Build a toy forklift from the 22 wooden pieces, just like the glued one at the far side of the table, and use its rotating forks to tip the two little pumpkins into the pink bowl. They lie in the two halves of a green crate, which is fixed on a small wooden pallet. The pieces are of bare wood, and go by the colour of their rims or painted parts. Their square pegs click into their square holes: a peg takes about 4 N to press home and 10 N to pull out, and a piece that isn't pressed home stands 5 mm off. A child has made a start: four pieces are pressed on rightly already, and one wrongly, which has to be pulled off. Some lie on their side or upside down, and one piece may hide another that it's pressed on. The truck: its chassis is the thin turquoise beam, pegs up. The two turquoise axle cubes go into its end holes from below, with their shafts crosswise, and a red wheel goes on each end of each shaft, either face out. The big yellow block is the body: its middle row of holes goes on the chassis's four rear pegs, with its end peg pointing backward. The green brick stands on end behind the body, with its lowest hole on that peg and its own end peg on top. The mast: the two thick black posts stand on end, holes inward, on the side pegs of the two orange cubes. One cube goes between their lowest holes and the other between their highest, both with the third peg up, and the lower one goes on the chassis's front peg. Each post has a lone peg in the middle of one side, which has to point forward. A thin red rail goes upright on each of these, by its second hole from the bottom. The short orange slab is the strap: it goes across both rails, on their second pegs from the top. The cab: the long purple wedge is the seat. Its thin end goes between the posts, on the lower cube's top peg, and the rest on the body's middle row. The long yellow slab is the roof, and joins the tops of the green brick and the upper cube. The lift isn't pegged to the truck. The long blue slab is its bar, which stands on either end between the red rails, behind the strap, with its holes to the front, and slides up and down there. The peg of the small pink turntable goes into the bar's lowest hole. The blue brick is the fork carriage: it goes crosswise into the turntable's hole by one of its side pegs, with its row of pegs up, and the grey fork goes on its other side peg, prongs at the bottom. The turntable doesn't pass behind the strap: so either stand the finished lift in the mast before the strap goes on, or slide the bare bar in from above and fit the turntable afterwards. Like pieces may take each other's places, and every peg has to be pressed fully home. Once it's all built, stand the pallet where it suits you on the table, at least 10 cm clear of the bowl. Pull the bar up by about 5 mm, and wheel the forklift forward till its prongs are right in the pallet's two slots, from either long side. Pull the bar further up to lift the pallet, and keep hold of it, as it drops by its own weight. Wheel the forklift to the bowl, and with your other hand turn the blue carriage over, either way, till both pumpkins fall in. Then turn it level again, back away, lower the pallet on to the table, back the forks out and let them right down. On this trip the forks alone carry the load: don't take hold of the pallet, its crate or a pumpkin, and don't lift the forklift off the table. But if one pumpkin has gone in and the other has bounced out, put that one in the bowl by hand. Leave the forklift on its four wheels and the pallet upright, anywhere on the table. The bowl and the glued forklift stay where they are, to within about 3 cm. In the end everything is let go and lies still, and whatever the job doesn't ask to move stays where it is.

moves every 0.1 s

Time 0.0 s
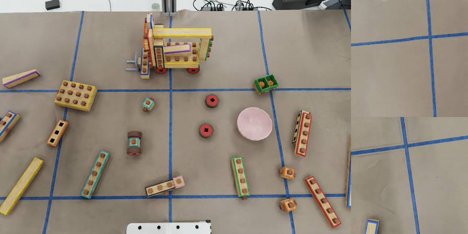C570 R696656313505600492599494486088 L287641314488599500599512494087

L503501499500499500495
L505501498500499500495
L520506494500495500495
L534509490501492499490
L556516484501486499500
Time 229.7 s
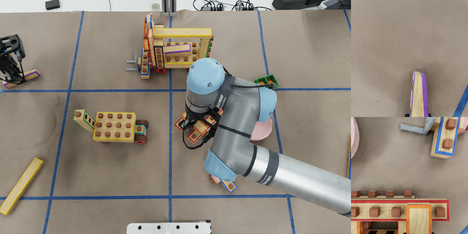C570 R519684313500600501429501430031 L350699363500600500541500409024

R500502500 L499499500500500500476
R500503500 L499500500500500500476
R501504500 L499500500500500500476
R501504500
R501504500
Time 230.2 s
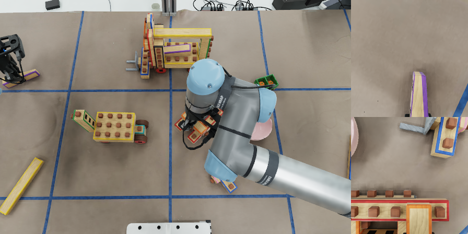C570 R519684312500600502429501429031 L350698363500600500541500409024

R500504500
R499503500
R499503500
R498502500
R498502501
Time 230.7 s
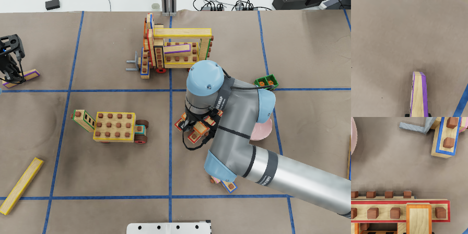C570 R519685312500600502429501429031 L350698363500600500541500409024

R498501501
R499501501
R499501500
R500501500
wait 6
R500501500
R500503500
R500505500
R500506500
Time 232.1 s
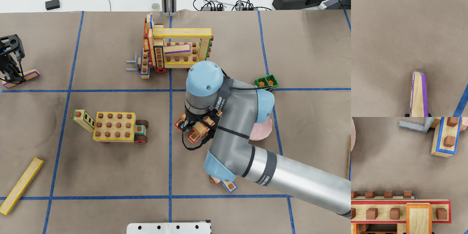C570 R519686312500600501429501430031 L350698363500600500541500409024

R500507500
R500506500
R500505500
R500503500
hold
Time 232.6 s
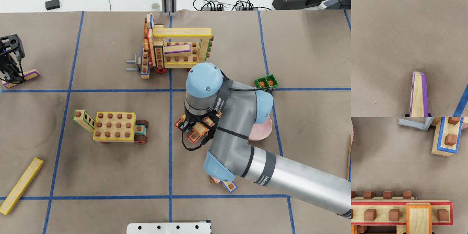C570 R519688313500600501429501430031 L350698363500600500541500409024

hold
hold
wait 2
R500500500500499500514 L500497500
R500500500500499500514 L500494500
R500500500500499500514 L501481500
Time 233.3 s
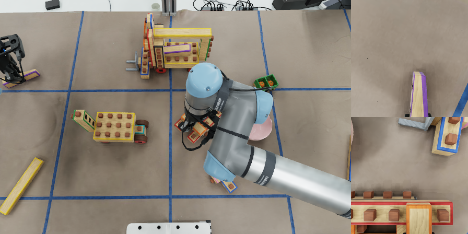C570 R519688313500600501429501429031 L350698363500600500541500409024

R500500500500499500514 L500470500
R500496500500500500513 L508461497500500498490
R500492500 L516456493500501497490
R500476500 L537459486501502494490
R500461500501501501500 L555464479502503492490
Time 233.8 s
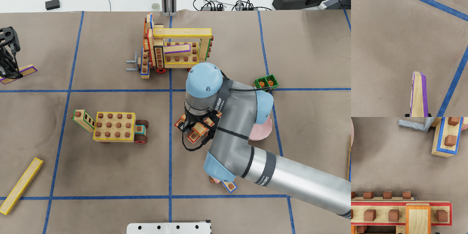C570 R519687312500600501429501429045 L355687361502600501540500408024

R500448500501508507500 L574468472502504489490
R500439499501515513500 L589471466502505487490
R501427497499527525500 L598472462502506486490
R503417495496537536500 L603473460502507485490
R503405493490544544500 L605473459503507485490
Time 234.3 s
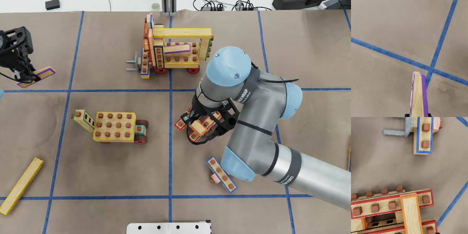C570 R519671312487599503420491441045 L378679353514599502536497407024

R504396491485547550500 L606473459503507484490
R505394489480542549500 L606473459503507484490
R506395488476537547500 L607473459502507484490
R506412489478527538500 L607473459502507484490
R506428491481519529500 L607472459502507485490
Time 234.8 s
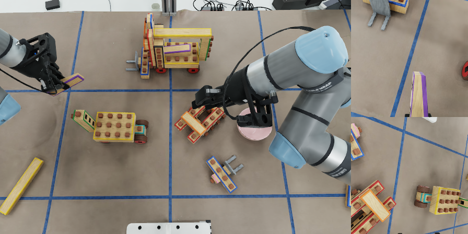C570 R519640309439579502421440488045 L413671341531595504528495404024

R505451493487511519500 L608471460503507484490
R504469496492506512500 L608471460503507485490
R503483498495503506500 L608472460503507484490
R502491500497502503500 L608472460503507484490
R501495501 L608472460503507484490
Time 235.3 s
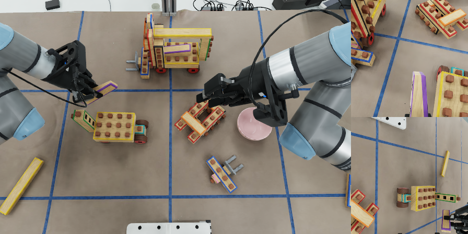C570 R520630308430571500429430500045 L445663329546589504520494402024

R501497501 L608471460503507484490
R501498501 L608471460503506484490
L608471460503506484490
L608471460503506485490
L607471460503507485490
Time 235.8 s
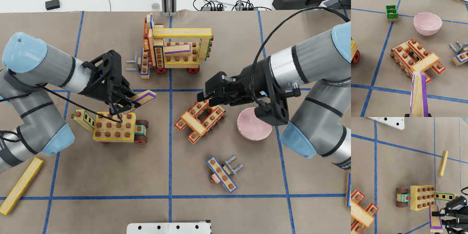C570 R521630308429571500429429501045 L478655317560580503512494401024

L598473463502506486490
L589476467502506487490
L568483475501504490490
L550487482501503493490
L531492489501502495490
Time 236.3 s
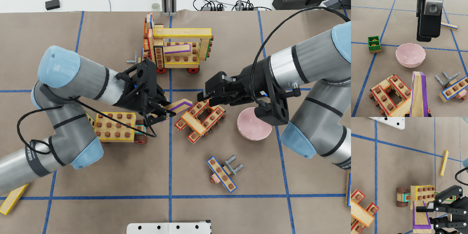C570 R521630308429571500429429501045 L501648309569572501506495400024

L518496494
L509498497
L505500499
L502500500
hold
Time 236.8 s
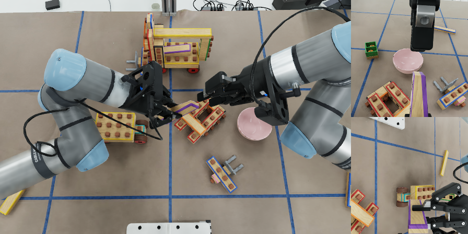C570 R521630308429571500429429500045 L505647307571571500505496400024

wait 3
R495505500
R489510501501500500500
R482517501
R475523502
R474524502
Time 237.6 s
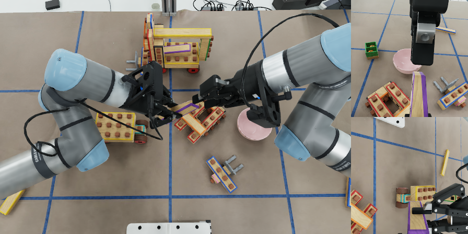C570 R518633308429571500429429500045 L505647307571570501505496400024

R475523502
R482517501
R487512501
R493507501
R496504501
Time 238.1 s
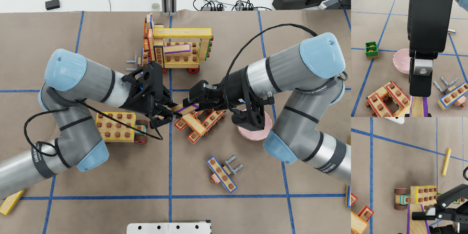C570 R512638308429571500429429500045 L505647307571571501505496400024

R498502501501500500460
R499501501501500500460
R499500501501500500460
hold
R500499500500500500467
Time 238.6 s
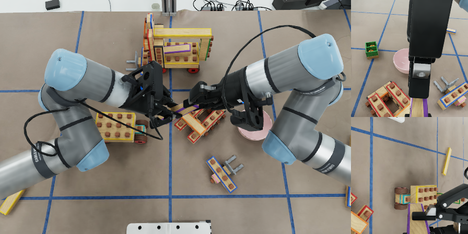C570 R512639308429571501429429500032 L505647307571571501505496400024

R500500500500500500469
R500500500500500500469
R500500499500500500469
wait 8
L500500500500500500523
L500500500500500500523
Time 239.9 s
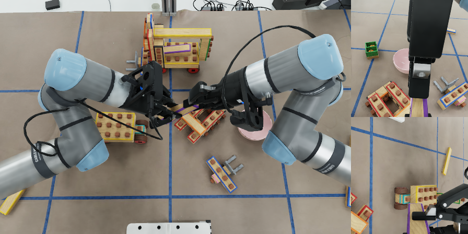C570 R512639308429571501429429499032 L505647307571571501505496400024

L500500500500500500523
L500500500500500500523
L499500501500500500521
L498499501500500501505
L491492501
